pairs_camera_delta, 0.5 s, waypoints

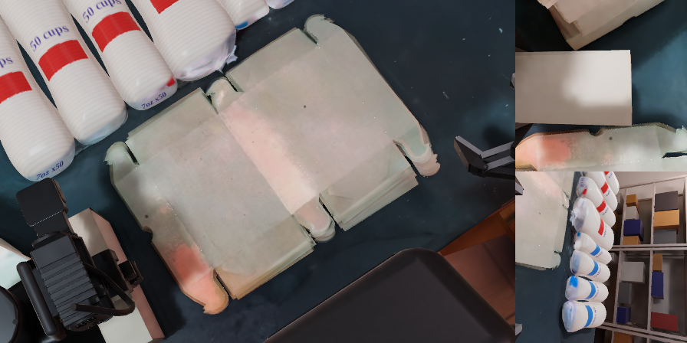R 282 -87 937, -70 -57 43, 68 -72 14, 107. L -196 155 953, 0 20 98, 88 -46 9, 53. Camera 1074, 0 -20 -98

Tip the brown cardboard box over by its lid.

R: position x=-46 y=-25 z=-15 rotation rx=-17.5 ry=-0.6 rz=-8.4 grip=-26 | L: position x=+12 y=-17 z=-30 rotation rx=+0.0 ry=-0.1 rz=-0.2 grip=-5
